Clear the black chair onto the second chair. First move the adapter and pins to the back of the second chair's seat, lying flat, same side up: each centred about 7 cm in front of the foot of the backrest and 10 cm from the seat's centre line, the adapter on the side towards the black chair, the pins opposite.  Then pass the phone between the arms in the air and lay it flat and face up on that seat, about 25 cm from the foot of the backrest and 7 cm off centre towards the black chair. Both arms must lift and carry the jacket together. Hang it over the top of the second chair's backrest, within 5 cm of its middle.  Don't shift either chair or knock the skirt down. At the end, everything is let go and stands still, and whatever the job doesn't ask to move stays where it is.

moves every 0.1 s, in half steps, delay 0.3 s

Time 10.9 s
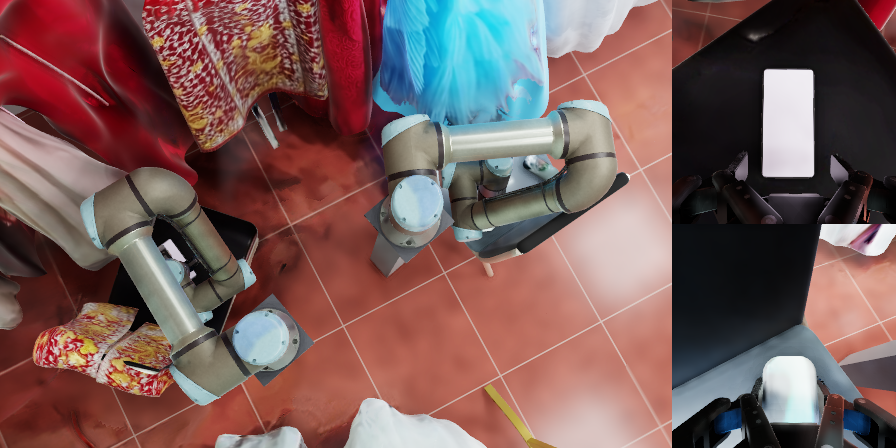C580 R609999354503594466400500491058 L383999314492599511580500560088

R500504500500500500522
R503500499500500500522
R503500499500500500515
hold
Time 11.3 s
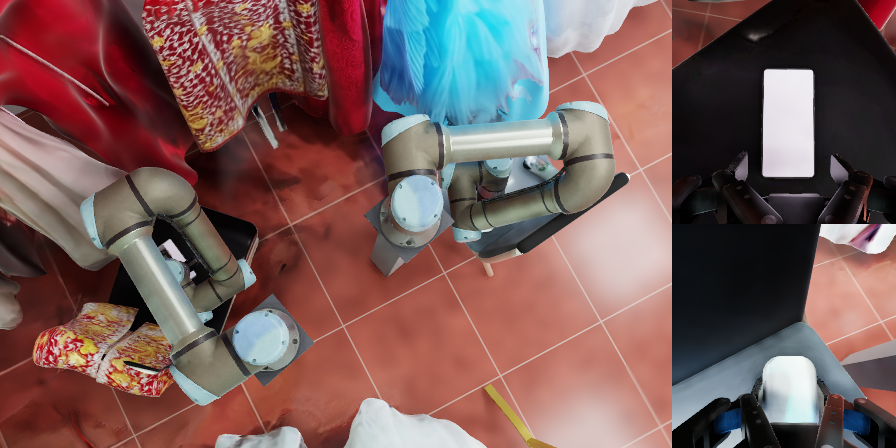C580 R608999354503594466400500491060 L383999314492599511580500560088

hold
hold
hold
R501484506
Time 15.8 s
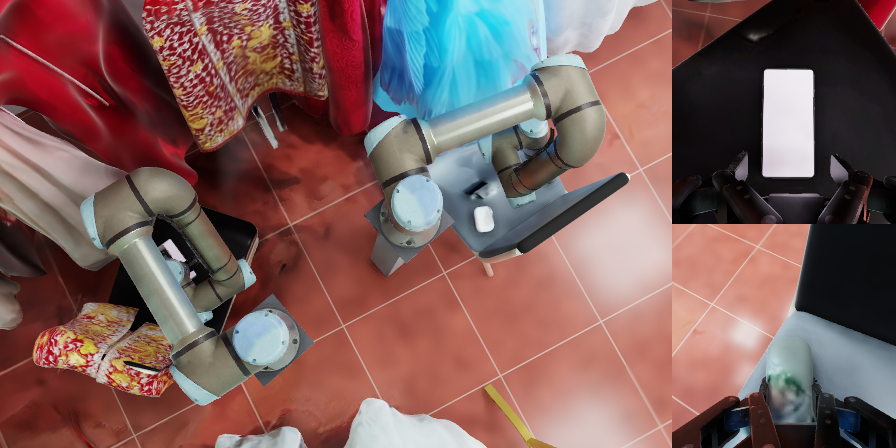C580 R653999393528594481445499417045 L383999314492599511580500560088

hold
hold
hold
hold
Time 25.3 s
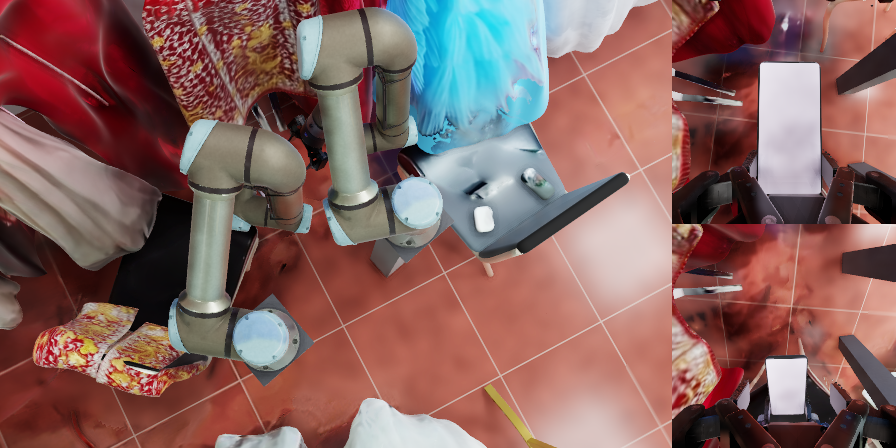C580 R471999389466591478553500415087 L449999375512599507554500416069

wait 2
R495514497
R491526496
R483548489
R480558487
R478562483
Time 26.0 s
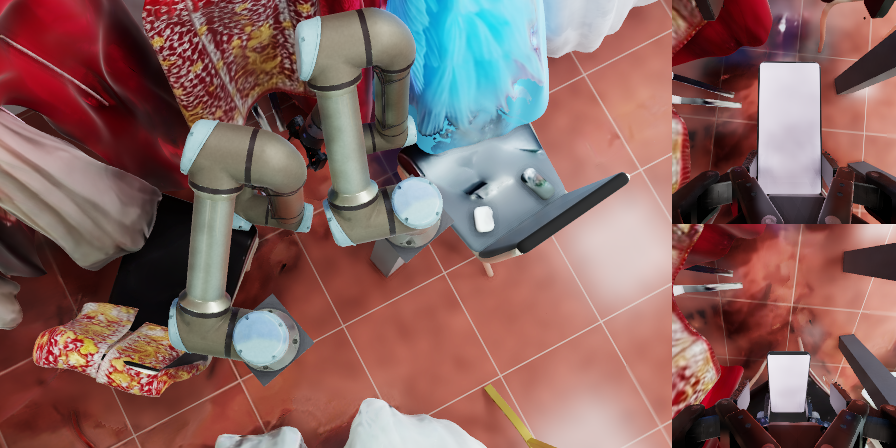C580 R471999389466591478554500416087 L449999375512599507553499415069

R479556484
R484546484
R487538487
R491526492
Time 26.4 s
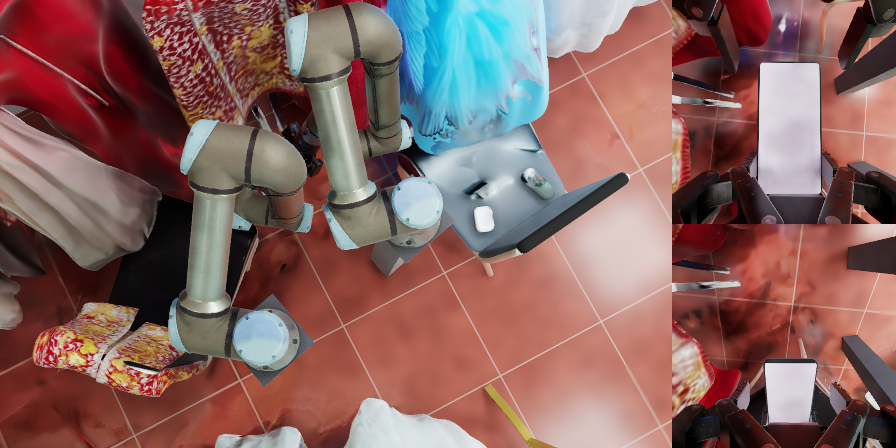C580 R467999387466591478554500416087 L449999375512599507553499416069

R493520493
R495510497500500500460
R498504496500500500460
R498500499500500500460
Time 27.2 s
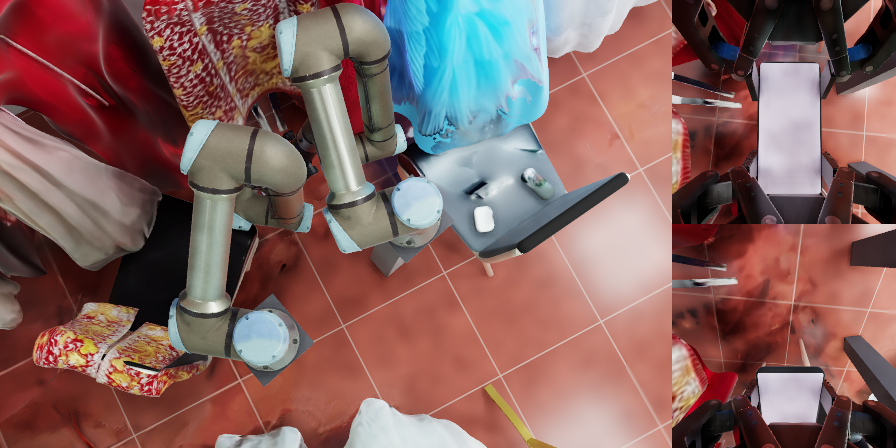C580 R465999385466591478554500416069 L449999375512599507553499415069

hold
hold
hold
hold
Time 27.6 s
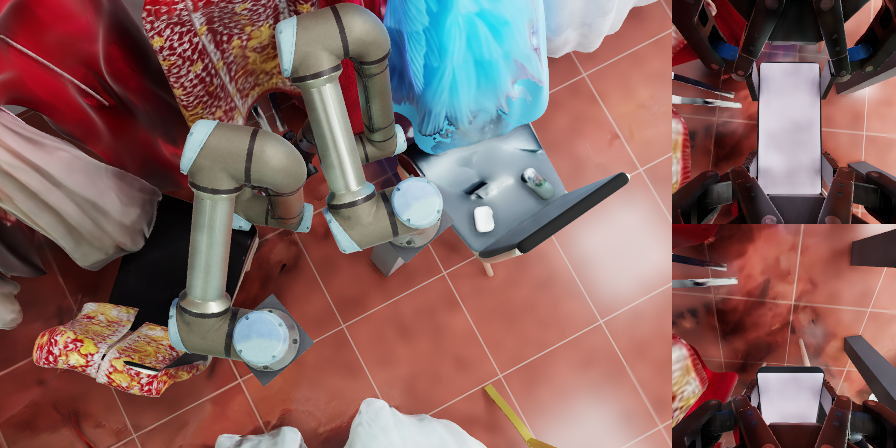C580 R464999384465591478554500416069 L449999375512599507553499415069

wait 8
L500500500500500500519
L500500500500500500519
L500500500500500500519
L500500500500500500514
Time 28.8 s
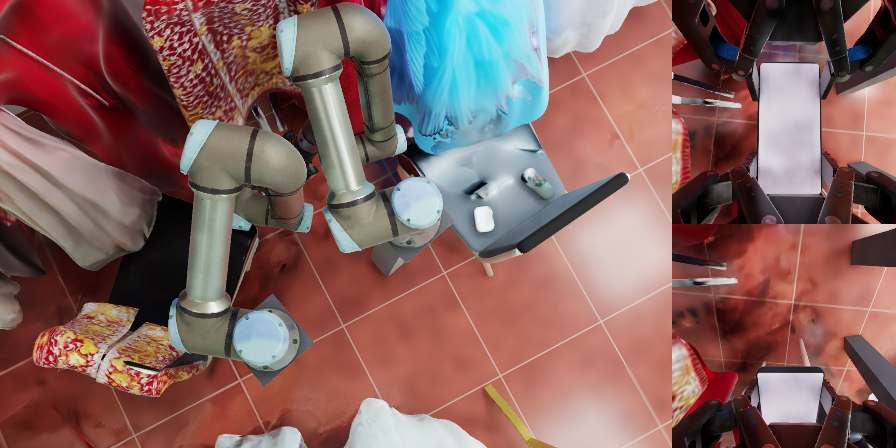C580 R465999384465591478554500416069 L449999375512599507553499416069

hold
hold
hold
hold
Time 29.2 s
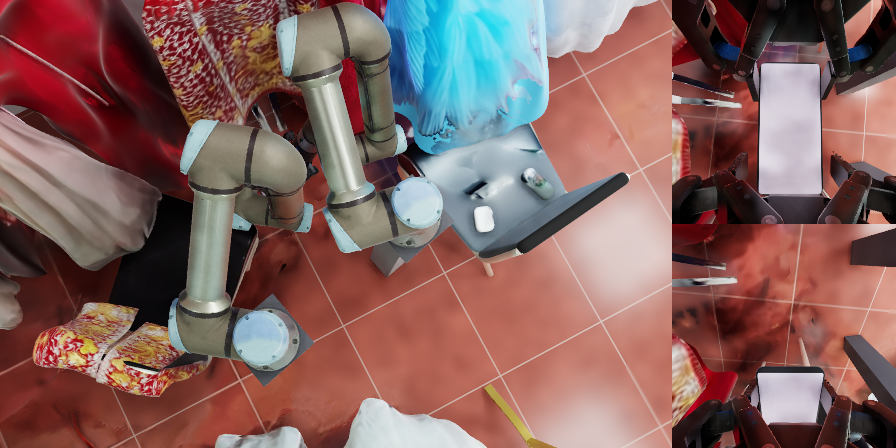C580 R465999384465591478554500416069 L449999375512599507553499416087

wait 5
L500500500
L497484501
L496468499
L484438492
L472420484497502501500
R517504507498502496490 L434420461490506501500
R534506513497504493490 L404436441483510501500
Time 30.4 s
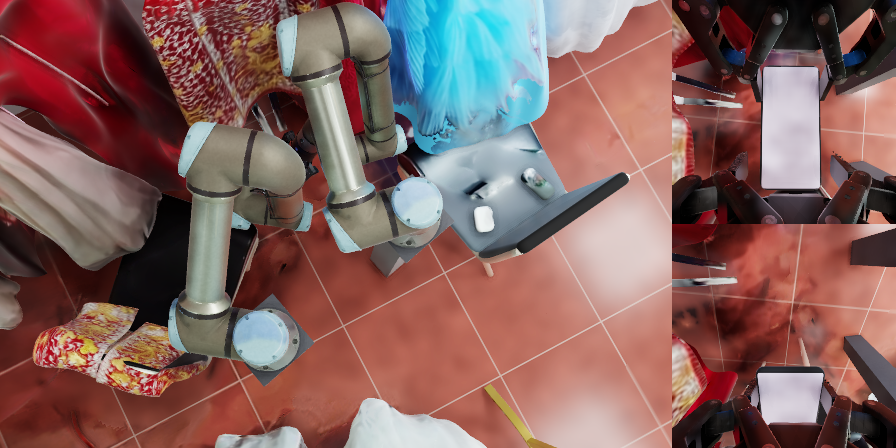C580 R465999384465591478554500416069 L449999375512599507553499416087

R569512522495508489490 L384454421478512497500
R592514528492510487490 L386462415477512494500
R624520523487514484490 L391464404478512490500
R639520515482514483490 L395462401479512488500
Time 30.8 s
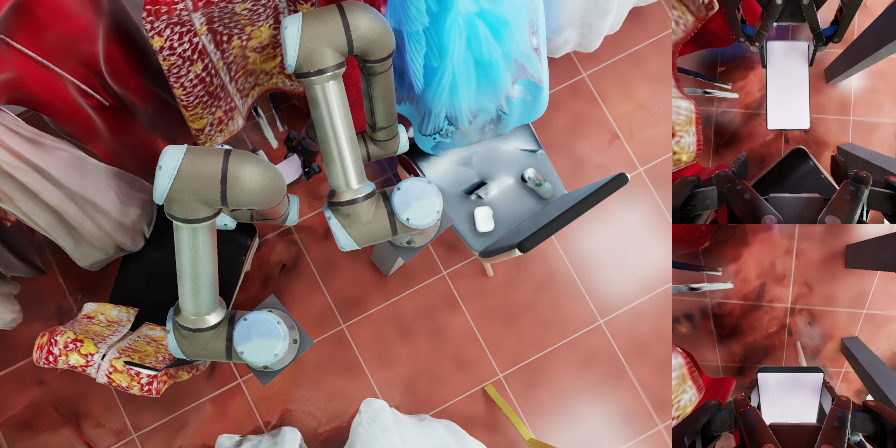C580 R469999386467592477552497415069 L436999367512599499550493414087

R650514499480514487490 L404458395481512482500
R651510485476514489490 L409456391483512479500
R649504464473514494490 L418450388486514474500
R645502455471516497490 L424444387490514472500
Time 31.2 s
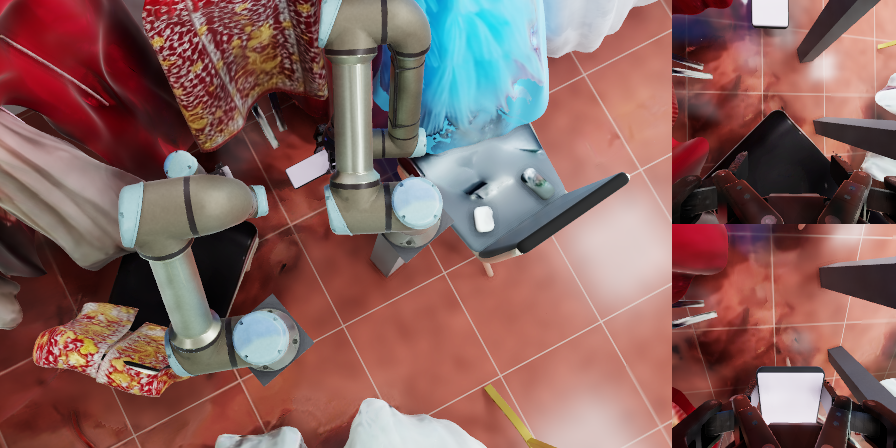C580 R491999389474592471544485412069 L416999349518597484542478412087

R640498442471516507490 L430436389497512469500
R636496437472518513490 L432430390499512468500
R637506449484520521490 L434422394506512466500
R643518470493522522490 L433418398510512466500
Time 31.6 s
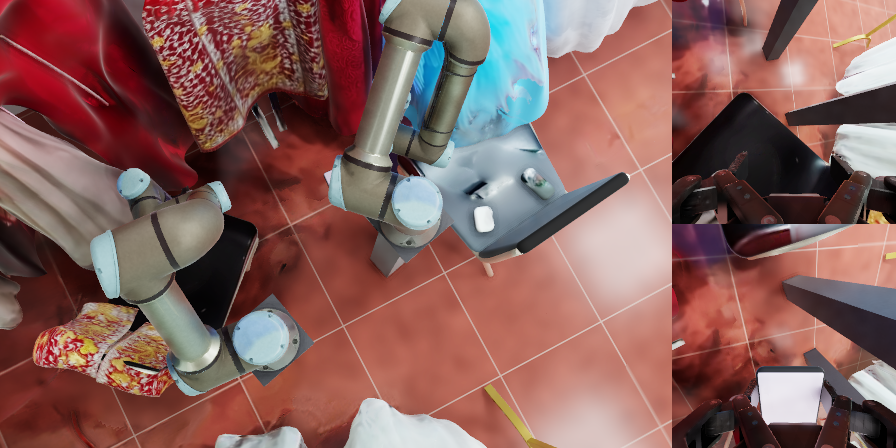C580 R519999383474587458535468412069 L401999329532591474529464411087

R643538506511522517490 L435412402517512468500
R638548531518522509490 L439408404520512470500
R633554552528520502490 L442404404526514472500
R632552559528520497490 L442404404529514474500
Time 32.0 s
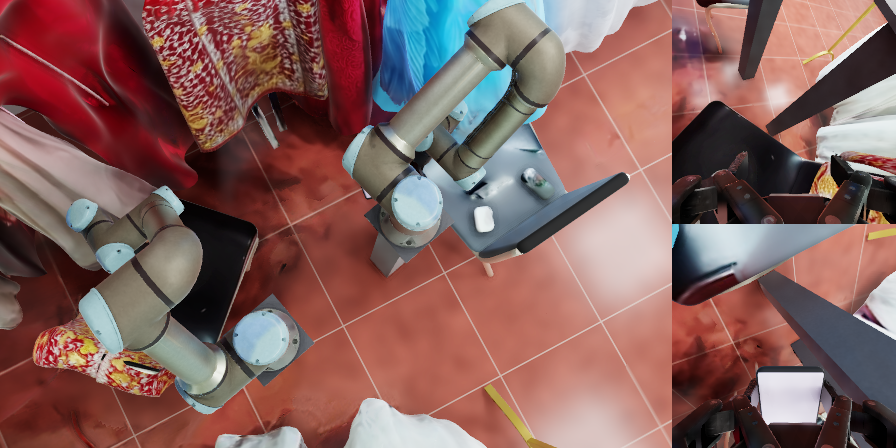C580 R545999375458579455528464411069 L389999309548584474515463408087

R632550559530518491490 L447406400532514478500
R634550558528516490490 L452408396532514481500
R624548551527514489490 L462412388534516482500
R614546545524512489490 L467416384535518483500
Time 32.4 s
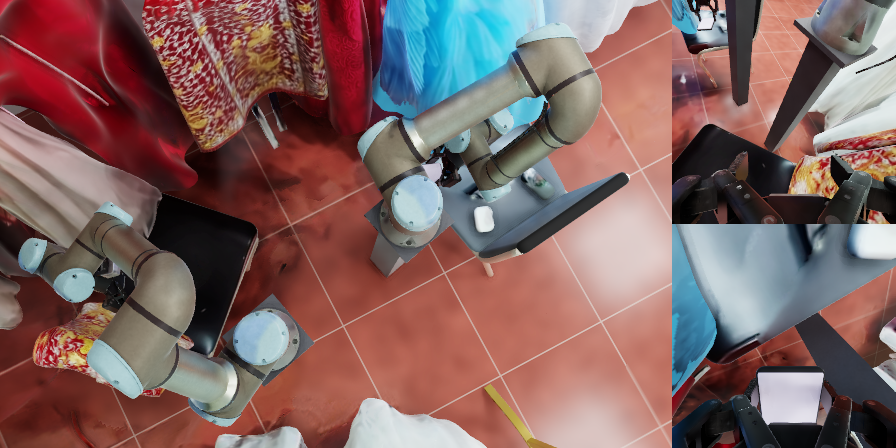C580 R569999384452584474516479404069 L378999291561577483501478403087

R587546531518510491490 L477426376536520486500
R571546523514506493490 L484432372537520488500
R539542514508504496490 L496444380535520490500
R523534508 L502452389533518491500
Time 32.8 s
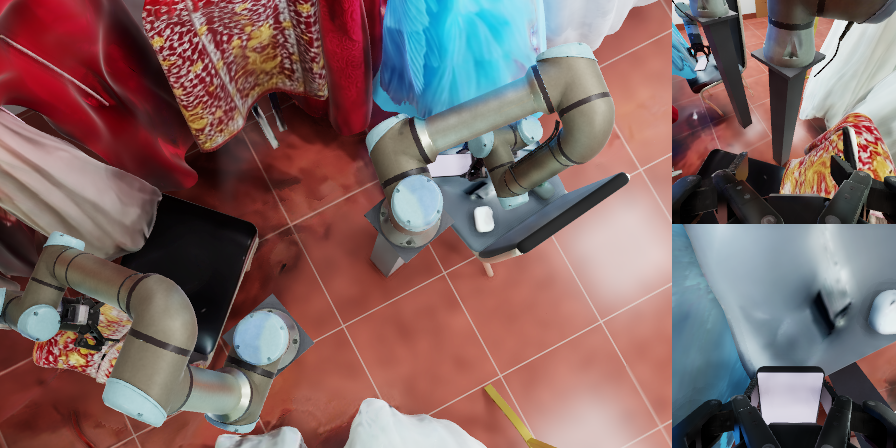C580 R591999393457590492506495400069 L371991271569572492489500401087

R505520503 L506470408527516492500
R503508502 L508480419523514494500
L508500448517508497500
L506510466511506498500
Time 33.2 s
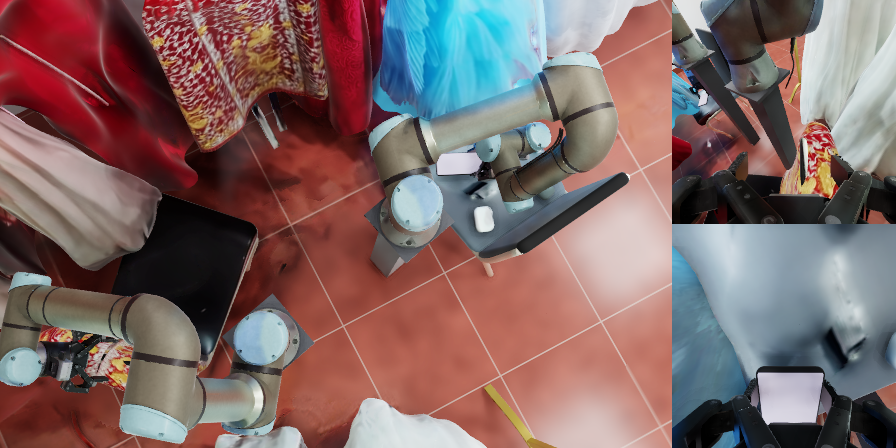C580 R599999396459591498504499400069 L370980249573569499478523405087

L502514487
L502508494
hold
hold
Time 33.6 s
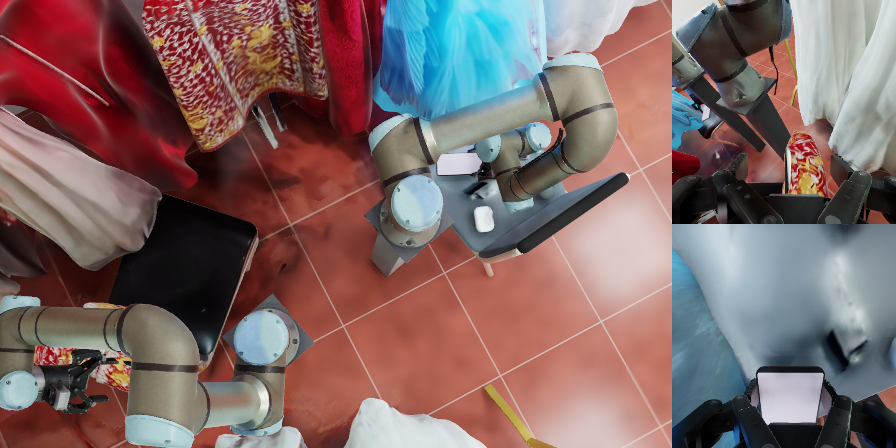C580 R599999396459591498504499400069 L371980240574567502473533409087

hold
R502510501
R502522501503500499490
R500534500
R500538500
R500536500
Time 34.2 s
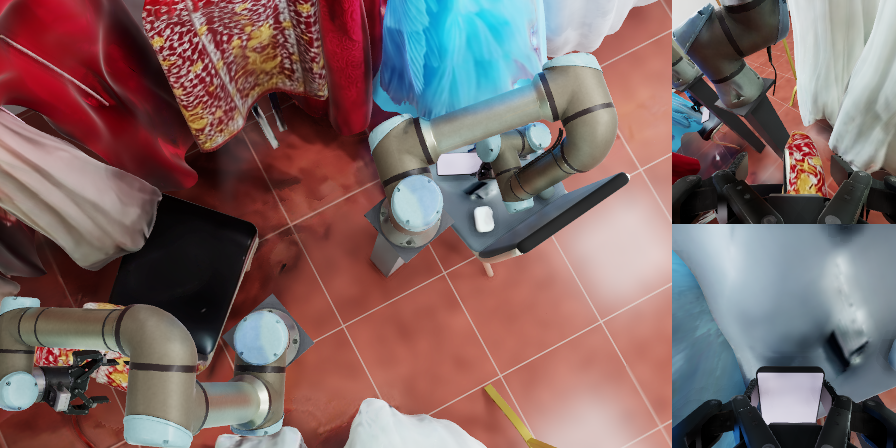C580 R599999396459591498504499400069 L371980240574567502473533410087

R500530500
R500522500
R500516500
R500508500500500500519
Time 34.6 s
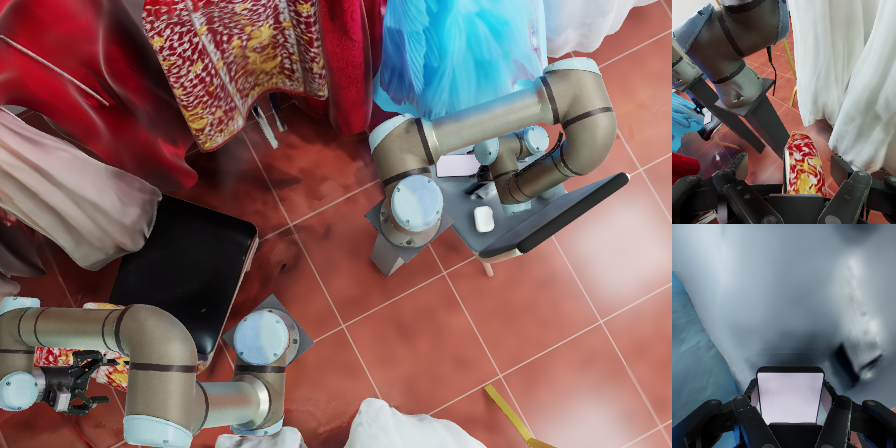C580 R599999396459591499504500400069 L371980240574567502473533410087

R498504499500500500519
R498500499500500500519
R498500499500500500514
hold
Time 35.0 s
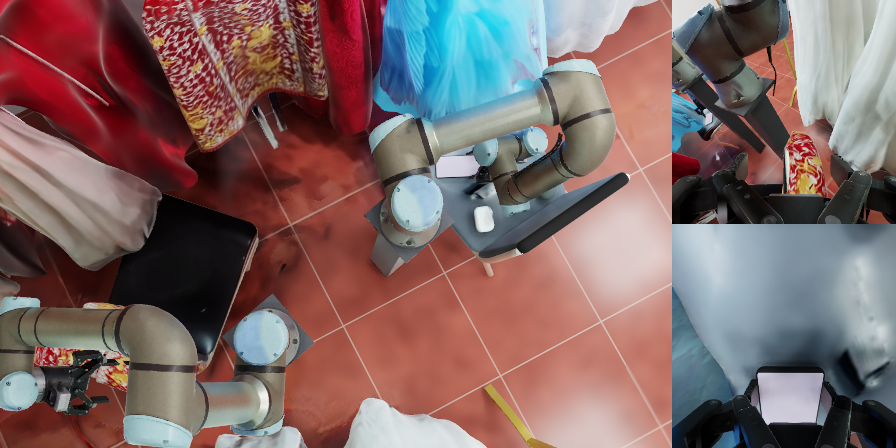C580 R599999396459591499504500400071 L371980240574567502473533410087

hold
R507482500
R517466499
R518428495496500502500
R513404492492502504500
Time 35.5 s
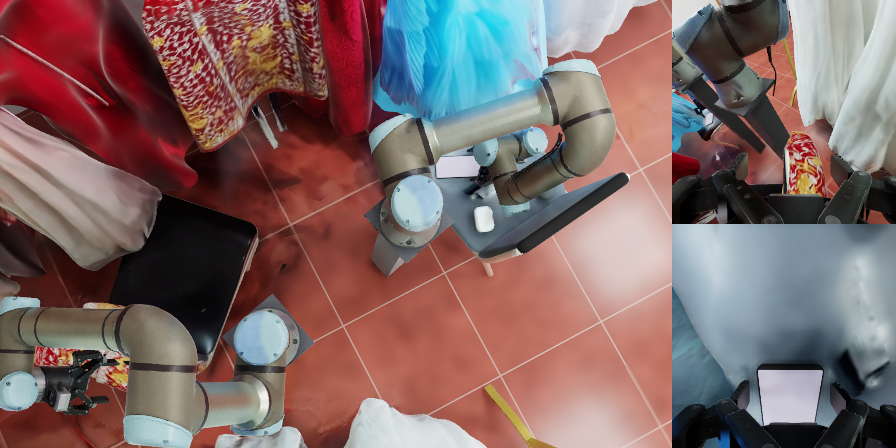C580 R599999396459591499504500400087 L371980240574567502473533410087

R456398476478506514500
R406412461468510519500
R362428447458510523500
R362434447458510520500
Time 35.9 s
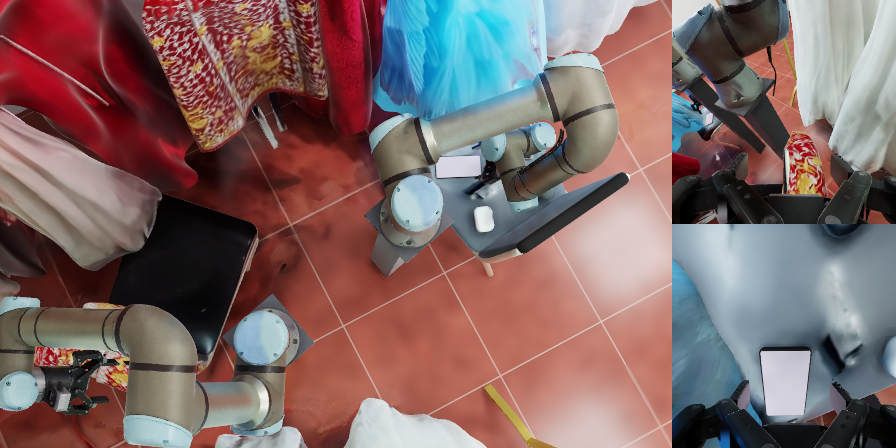C580 R600999395457590496503497400087 L371981240574567502473533410087

R360438448459508518500
R358436449458506516500
R360432448457502514500
R363430445458502513500
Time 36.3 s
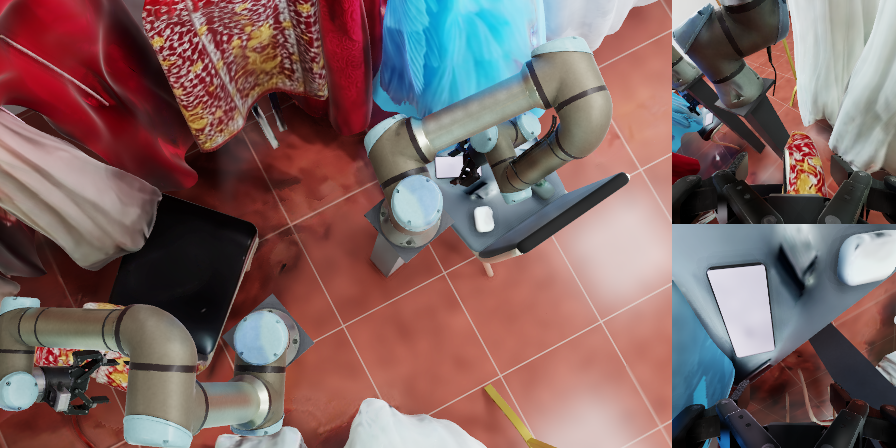C580 R577999386444580478499472404087 L371981240574567502473533410087

R368426441456500509500
R371422438455498506500
R379418429450492500500
R383416423446490495500
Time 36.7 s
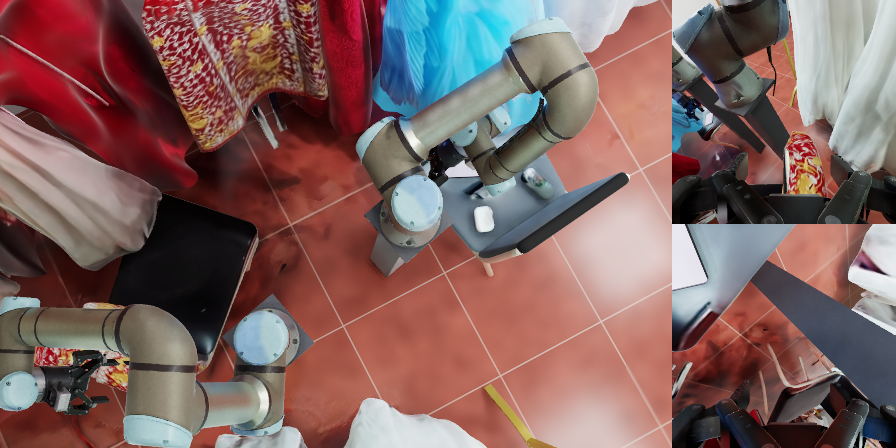C580 R551999376436565459500447415087 L371981240574567502473533410087

R401416418441480477500
R415418415438472466500
R451442436449464447500
R476462457462460438500
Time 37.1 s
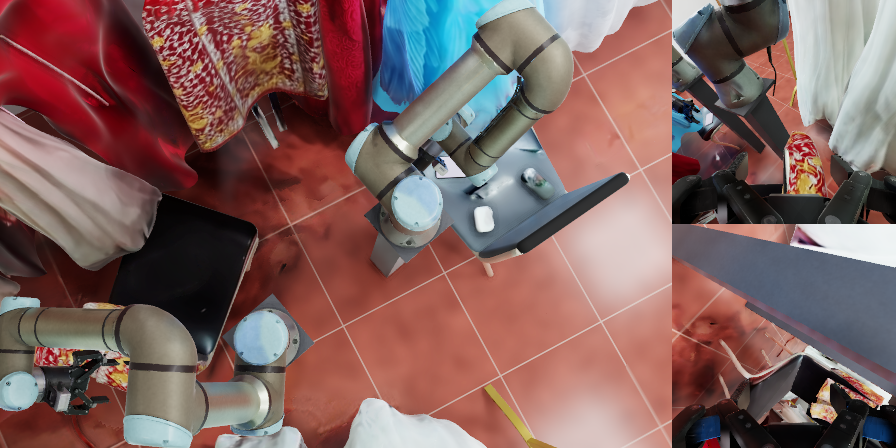C580 R528999362439548437503422437087 L371981240574567502473533410087

R497490501483456428500
R501500524493456428500
R487510559513456427500
R473510573523456429500
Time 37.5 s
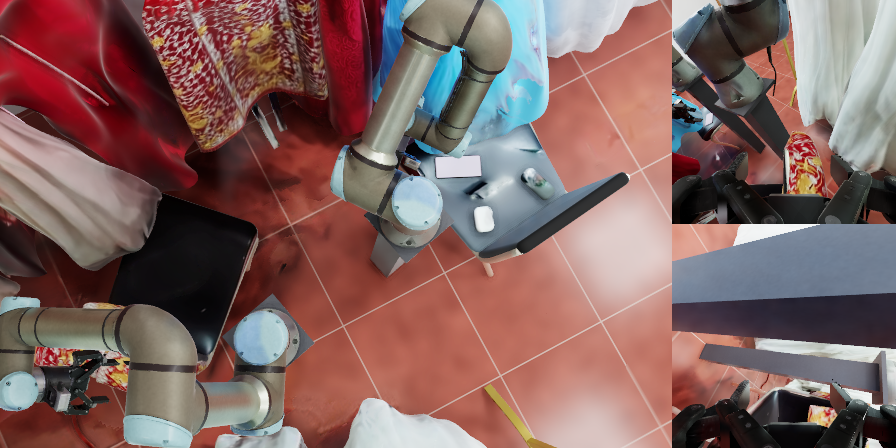C580 R519999351471540413485408462087 L371981240574567502473533410087

R439504589540458436500
R415498592547460440500
R379486581555464453500
R362480567557466461500
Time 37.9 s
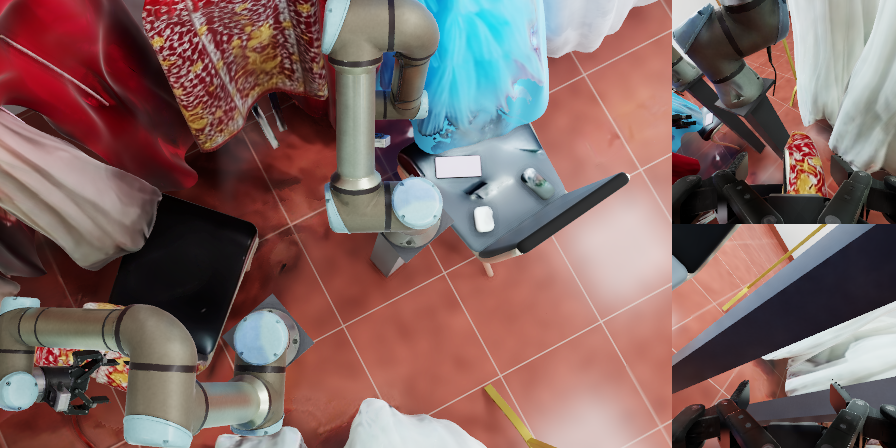C580 R515999361517550415458426448087 L371981240574567502473533410087

R348470541557472476500
R345464524554476483500
R345458495549480492500
R346454482547482495500
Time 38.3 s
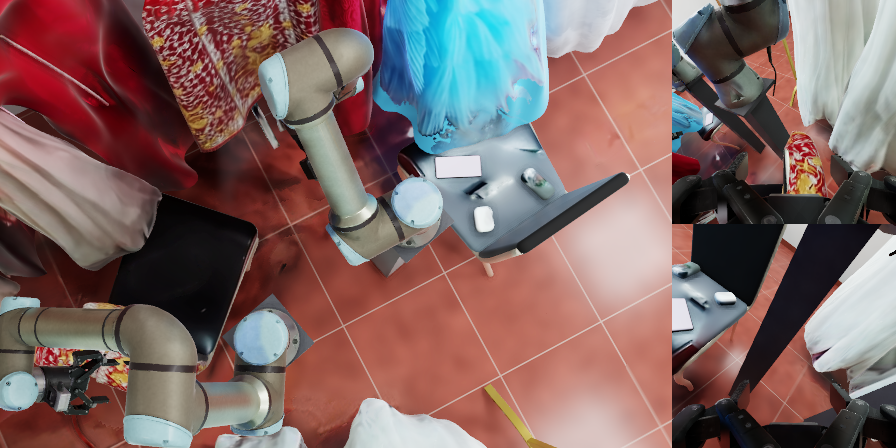C580 R494999375551564443456462418087 L371981240574567502473533410087

R351450461545484501500
R356446450542486506500
R363442431537486510500
R369442423534488510500
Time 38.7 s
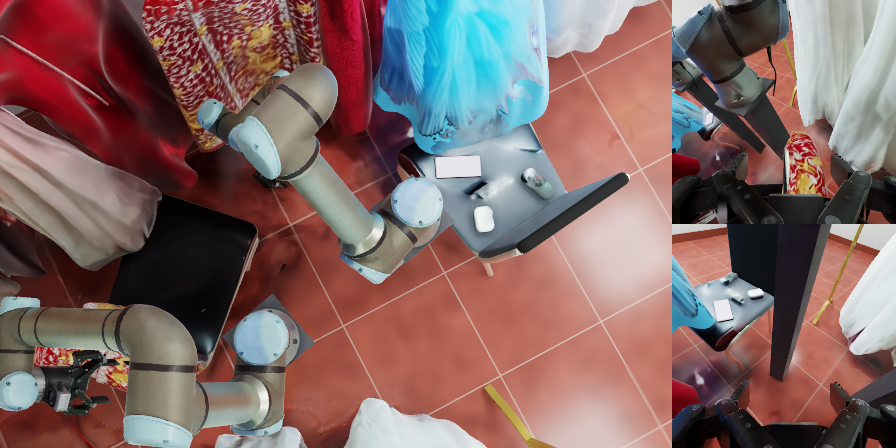C580 R466999374561574472466493406087 L371981240574567502473533410087

R378440409532490514500
R384438404531492515500
R396434393527492518500
R402434387524492518500
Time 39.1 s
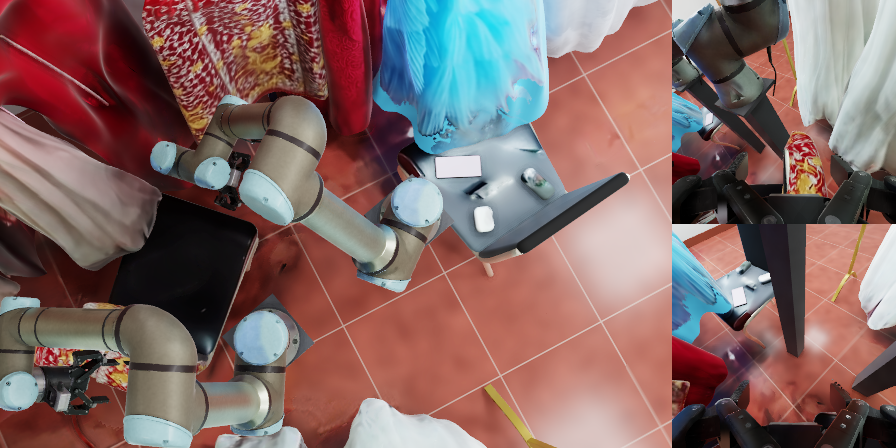C580 R441999361558581496474514405087 L371981240574567502473533410087

R413434378521492519500
R420434375518494519500
R432434368516494520500
R437432364514494519500
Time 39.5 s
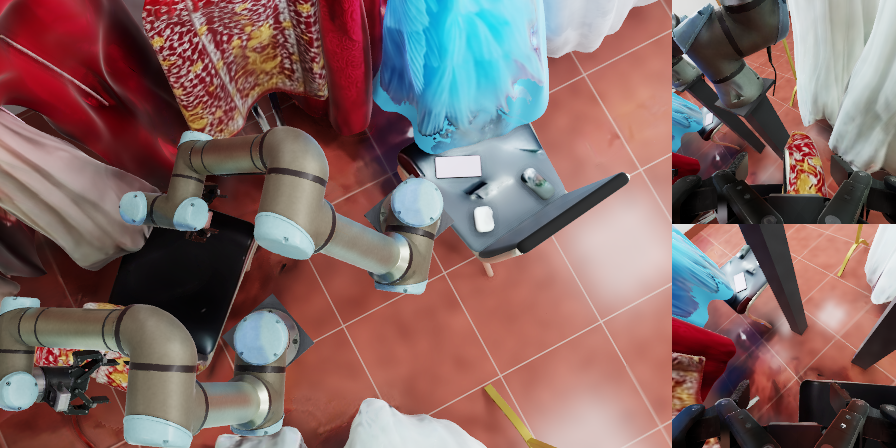C580 R422999341549586513476527407087 L371981240574567502473533410087

R447432359512494518500
R451432357511496519500
R462438355509496518500
R464438351507496519500
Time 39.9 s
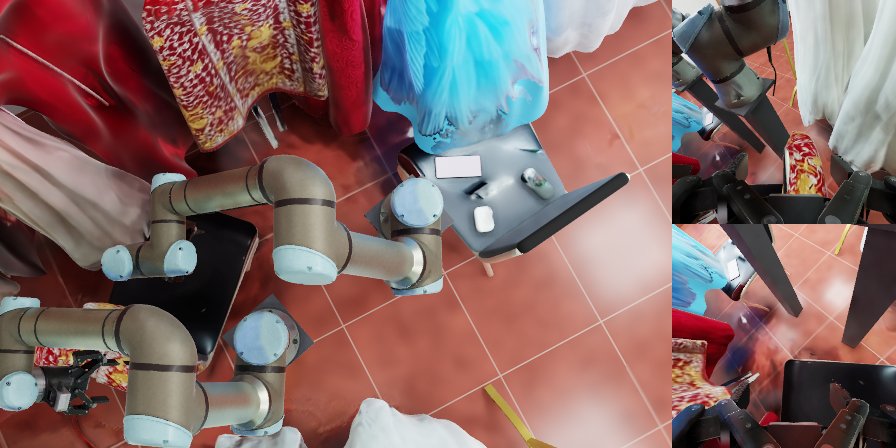C580 R409999317538590523476534409087 L371981240574567502473533410087

R471444349504496515500
R474450348504498512500
R473460345503498509500
R471468344502498508500
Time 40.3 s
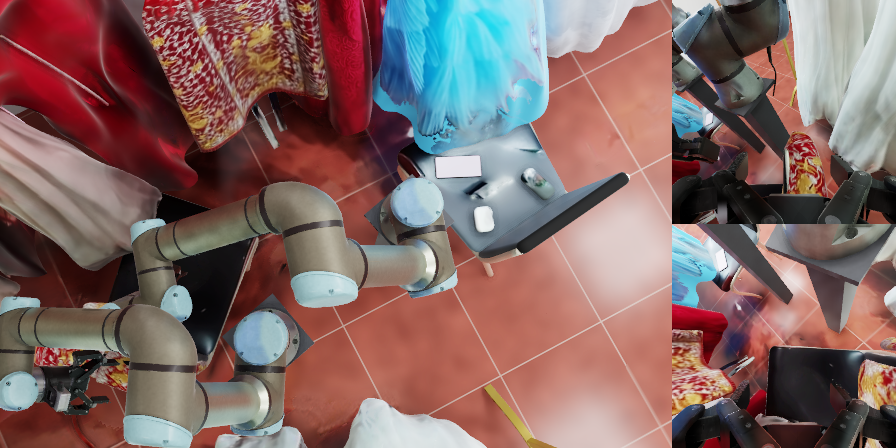C580 R402999290526592529475536410087 L371981240574567502473533410087

R468486354
R465496364
R468510390
R470516408
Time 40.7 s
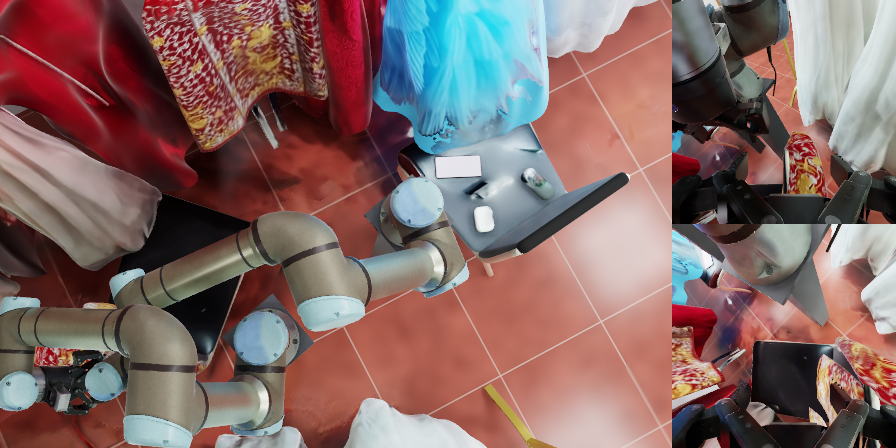C580 R397992261520593531474535410087 L371981240574567502473533410087

R477518437
R483516453
R494508477
R498504489
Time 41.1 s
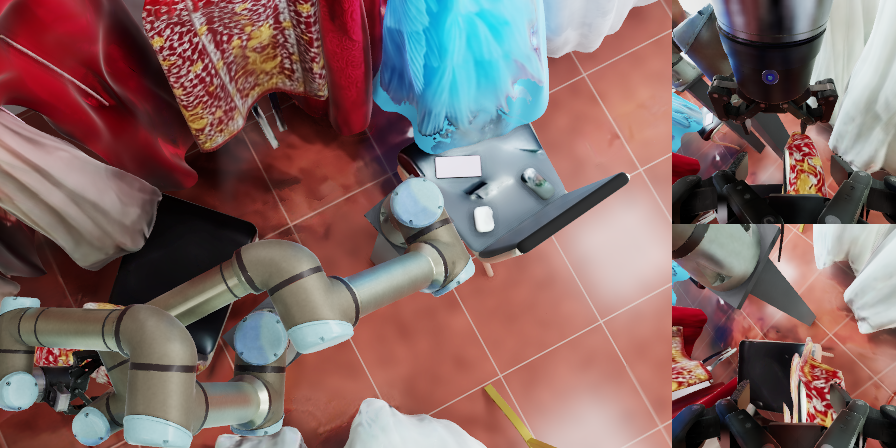C580 R391994241520593531473535410087 L371981240574567502473533410087

hold
hold
R501508498 L503510502497500501500
R504516498 L504522505494500498500
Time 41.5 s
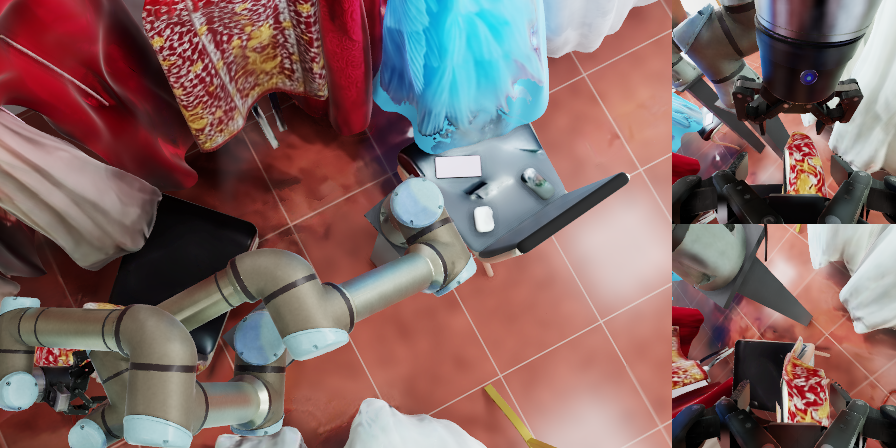C580 R389995237520593531473535410087 L371981240574567502473533410087

R503528499 L504546508
R503538502 L502560508
R502542504 L504572508
R502542504 L503574509
R501532506 L504568508
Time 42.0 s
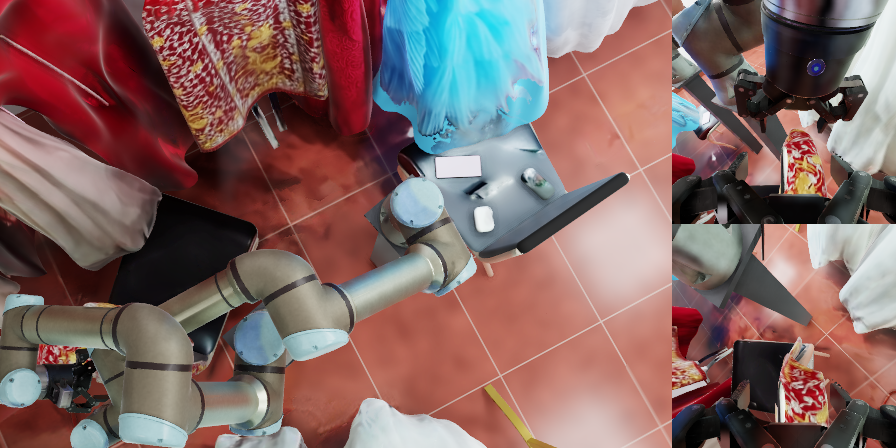C580 R390998237520593531473535410087 L372986240575566500473531409087

R501524506 L502560508
R502512511 L501544506
R504508515 L499532504
R503506514494500501500 L503514507
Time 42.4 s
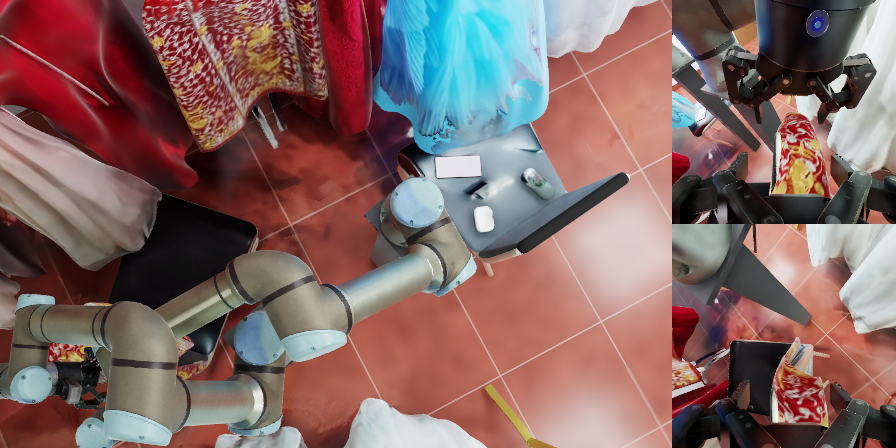C580 R390999237520593531473535410087 L372999242575566500473531409087

R499500509491500503500 L504506512
R498506503482500505500 L504502515496500502500
R499510502478500507500 L501502513492500504500
R498512499473500508500 L500508507483500508500
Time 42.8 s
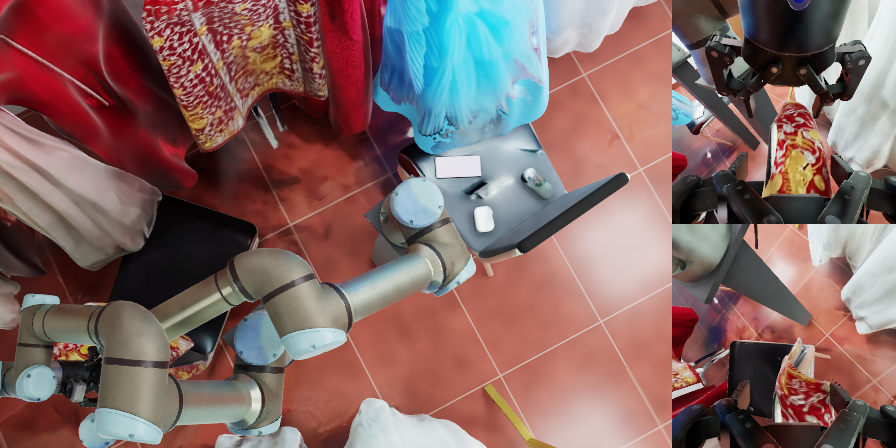C580 R391999239520594529474534410087 L373999242575566500473531409087

R498512499473500508500 L499512504476500508500
R498508499481500507500 L501514503473500508500
R498506499491500503500 L499516504476500508500
L499516502484500506500
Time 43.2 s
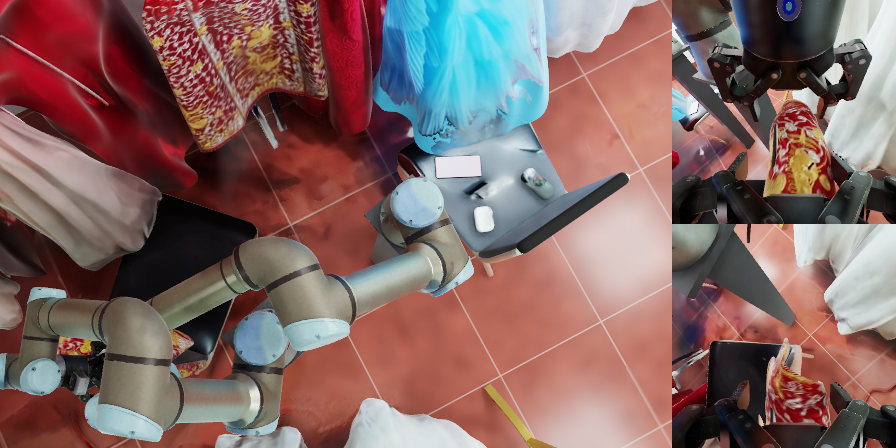C580 R391999239516597516472520406088 L373999244573568496473523407088

L498512499491502503500
L498508499
L498506499
R499498502499500502460 L498504499500500500460
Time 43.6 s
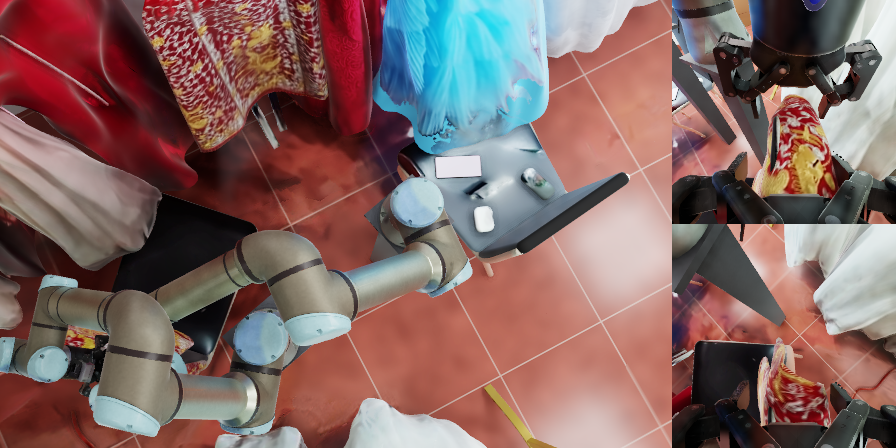C580 R391999239514599510472513405088 L373999245570570486472509404088

R499498502499500502460 L498500499500500500460
R500496500500500500460 L498498499500500500460
R501496498500500500460 L500498500500500500460
R501498498500500500460 L502498501500500500460
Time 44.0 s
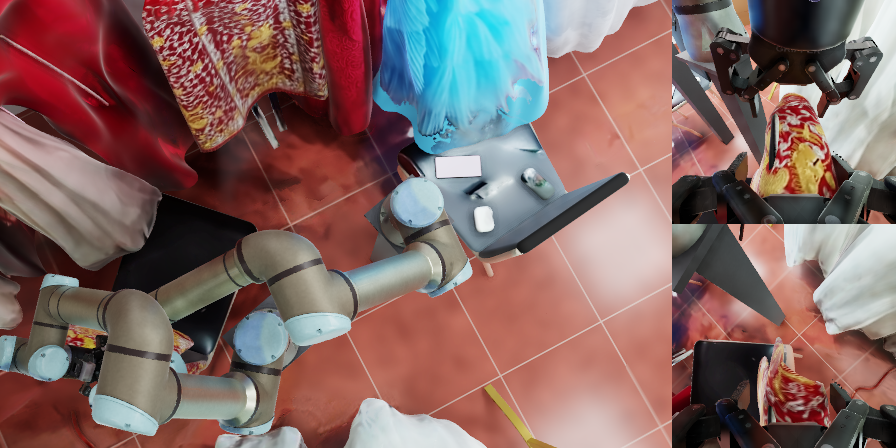C580 R391999239514599509472513405082 L373999244570570485471508405086

R499500497500500500460 L500498500500500500460
R499498497500500500460 L500498500500500500460
hold
hold
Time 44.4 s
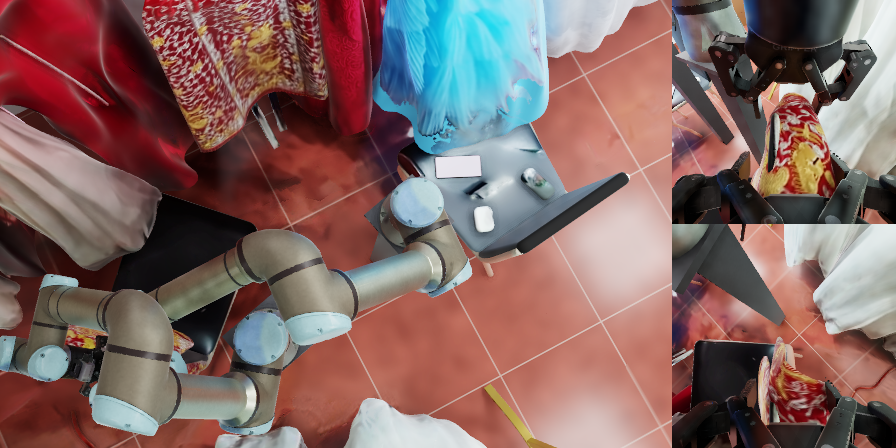C580 R391999239514599509472513405074 L373999244570570485471508405083

hold
R497492498501500503490 L497490501501500503490
R494484498501500506490 L494480501501500506490
R488470497502500511490 L490462501502500511490
R485460497503500514490 L488450499504500512490
R478444497503500517490 L481432499503498517490
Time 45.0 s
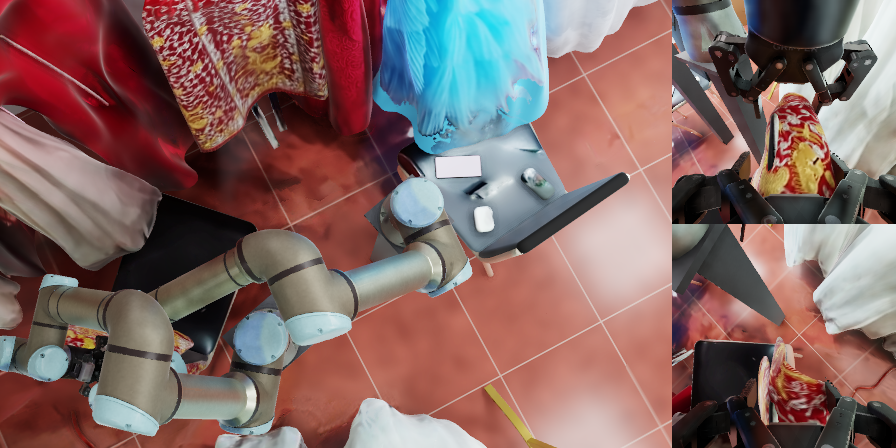C580 R390999239513599510472513405074 L373999244570570485471508405083

R472434498502500518490 L477422499503498517490
R464424500501500520490 L470410502501498520490
R461420501501500520490 L467408502501500520490
R461422505500498522490 L467410507501500520490
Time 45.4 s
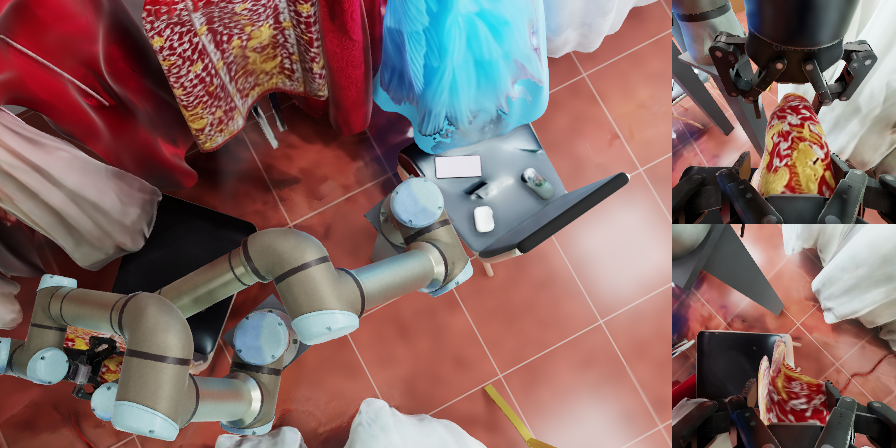C580 R387999239505599511471512405074 L370998244563576487471508405083

R463426509500498522490 L469416511501500520490
R472444513501498517490 L478436514501498517490
R480460516501500513490 L484454516500498514490
R492482512500500507490 L494478513500500507490
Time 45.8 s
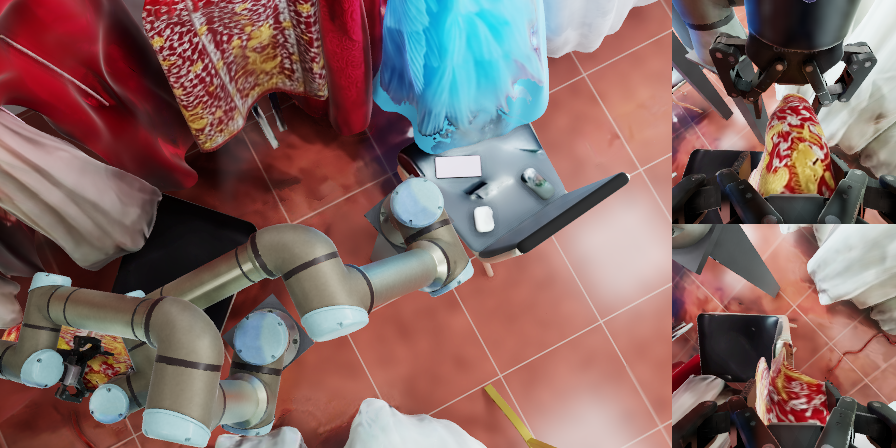C580 R380989240492599512470509405074 L364982244553584488471505405083

R496490507 L497488508
hold
hold
hold
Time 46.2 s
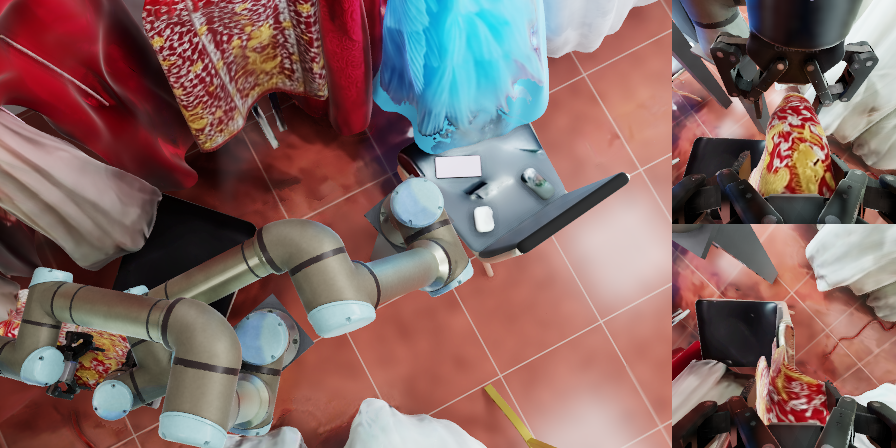C580 R377983242485598512470507405074 L361975246547588488471502404083

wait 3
R496490514501500506490 L498488513501498506490
R494482527499498512490 L497476527499498512490
R501484556497494519490 L505476554497494519490
R510494576493492524490 L516484573494492523490
R532512600490486527490 L538500598490486527490
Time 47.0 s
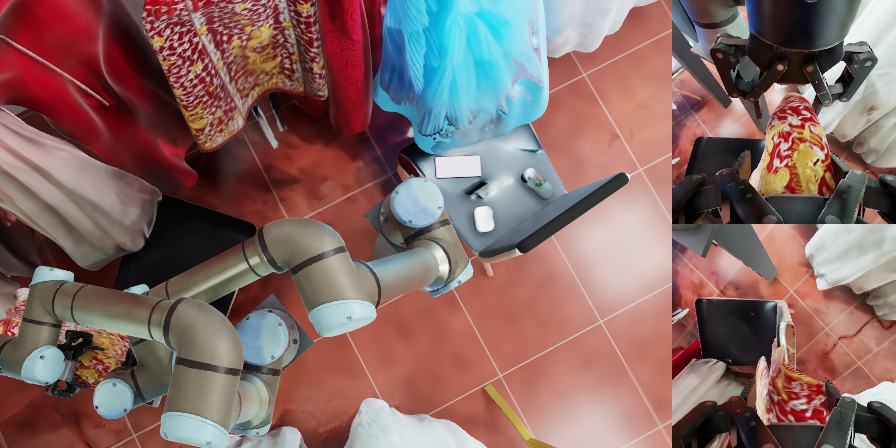C580 R377982243482598512470506405074 L361973248545589488471502404083

R546522615487484527490 L552512609487482527490
R574528624485480526490 L579520620485478526490
R586524624485478523490 L591518620486478524490
R604516617485480519490 L609510614487480520490
